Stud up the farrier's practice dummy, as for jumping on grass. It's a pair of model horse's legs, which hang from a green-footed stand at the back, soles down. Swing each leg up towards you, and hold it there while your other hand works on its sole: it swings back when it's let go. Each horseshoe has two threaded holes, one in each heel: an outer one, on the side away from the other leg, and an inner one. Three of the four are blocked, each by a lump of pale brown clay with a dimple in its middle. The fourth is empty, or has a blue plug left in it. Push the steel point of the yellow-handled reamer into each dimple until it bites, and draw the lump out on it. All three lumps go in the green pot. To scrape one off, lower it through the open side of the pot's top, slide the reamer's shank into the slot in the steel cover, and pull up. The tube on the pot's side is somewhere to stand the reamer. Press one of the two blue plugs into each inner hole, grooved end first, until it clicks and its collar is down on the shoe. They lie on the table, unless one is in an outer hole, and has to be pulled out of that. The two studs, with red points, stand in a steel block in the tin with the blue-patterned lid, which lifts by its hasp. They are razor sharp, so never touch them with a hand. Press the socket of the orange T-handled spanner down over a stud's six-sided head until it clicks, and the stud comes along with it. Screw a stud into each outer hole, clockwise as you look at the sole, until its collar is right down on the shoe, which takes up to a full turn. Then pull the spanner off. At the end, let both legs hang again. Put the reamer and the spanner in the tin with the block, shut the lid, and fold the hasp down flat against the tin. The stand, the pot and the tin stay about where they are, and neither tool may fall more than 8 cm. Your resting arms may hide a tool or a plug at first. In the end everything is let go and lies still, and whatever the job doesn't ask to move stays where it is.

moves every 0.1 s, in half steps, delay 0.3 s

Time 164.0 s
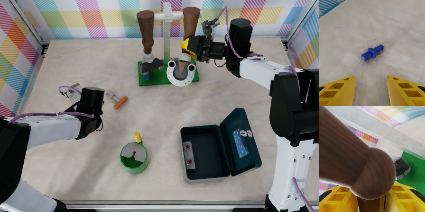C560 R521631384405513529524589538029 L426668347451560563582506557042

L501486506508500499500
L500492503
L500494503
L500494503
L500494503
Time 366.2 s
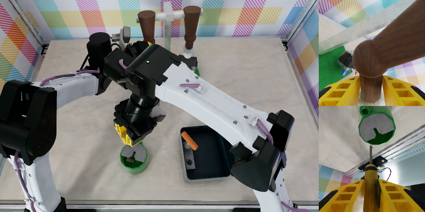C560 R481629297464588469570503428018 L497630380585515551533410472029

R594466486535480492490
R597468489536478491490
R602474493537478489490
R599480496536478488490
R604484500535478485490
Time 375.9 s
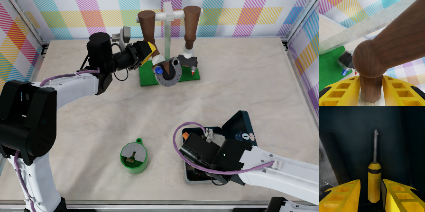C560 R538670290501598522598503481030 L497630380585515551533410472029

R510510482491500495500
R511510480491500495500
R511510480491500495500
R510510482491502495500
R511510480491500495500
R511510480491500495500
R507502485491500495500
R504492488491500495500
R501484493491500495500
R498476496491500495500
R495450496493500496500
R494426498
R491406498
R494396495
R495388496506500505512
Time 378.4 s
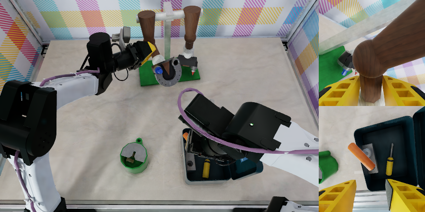C560 R530637297488596524597516484041 L497630380585515551533410472029

R453440586527494524500
R452438593528494526500
R447432612531494528500
R455440593528496523500
R455436593529494524500
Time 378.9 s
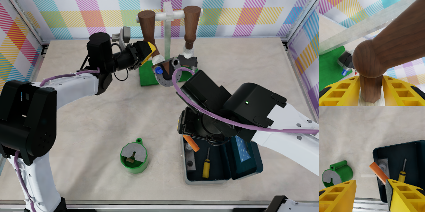C560 R524633309480594529596525488041 L497630380585515551533410472029

R456432598530494527500
R453426614531494528500
R461432595529496524500
R458428592529494524500
R457424594531492525500
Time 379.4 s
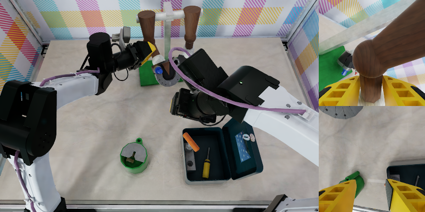C560 R518629322471589535594534490041 L497630380585515551533410472029

R455418605533494529500
R462426593531496525500
R463434583528494523500
R462438575528494520500
R462442575528496520500
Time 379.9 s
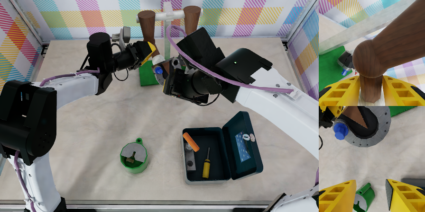C560 R513625335463584540590542494041 L497630380585515551533410472029

R470444568526496519500
R473450561524498517500
R477452556524498515500
R478456555523500513500
R480458553524500512500
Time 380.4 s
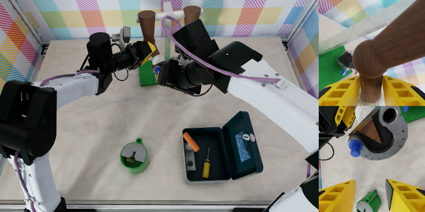C560 R508624341458581541588547497041 L497630380585515551533410472029

R478458552524500512500
R478456552524500512500
R481456549522500511500
R483454546522500511500
R485448544522500511500
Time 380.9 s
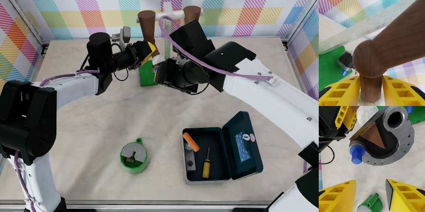C560 R506626343457580541588548498041 L497630380585515551533410472029

R486444543524500512500
R486444543524500512500
R487448541522500511500
R487448541522500511500
R487448541522500511500
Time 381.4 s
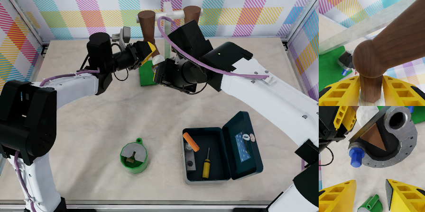C560 R506627344457580541588548498041 L497630380585515551533410472029

R487448541522500511500
R487448541522500511500
R487448541522500511500
R490454538520500511500
R494468529515500507500
R499486517507500504500
R500494510
R500494510
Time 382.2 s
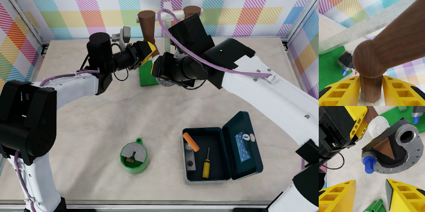C560 R504621348454575546586552502041 L497630380585515551533410472029

R501494508
R501494508
R501494508
R501494508
R501494508
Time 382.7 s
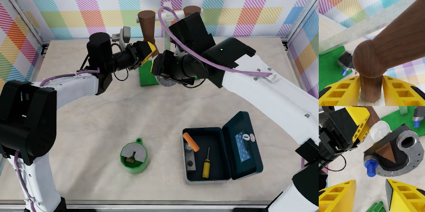C560 R504621349453575547586552503041 L497630380585515551533410472029

R501494508
R501494508
R501494506
R499496504
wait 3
R495506506
R491512514
R491516514
R491516514
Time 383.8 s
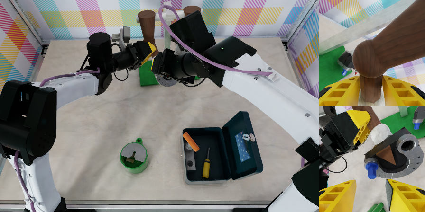C560 R504620349453574548585552503041 L497630380585515551533410472029

R491512511
R492508509
R492508509
R491508508
R491508508
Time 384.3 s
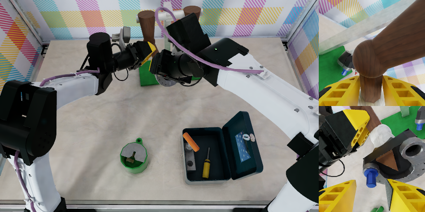C560 R502624352453574548585552503041 L497630380585515551533410472029

R493506505
R496502502
hold
hold
hold
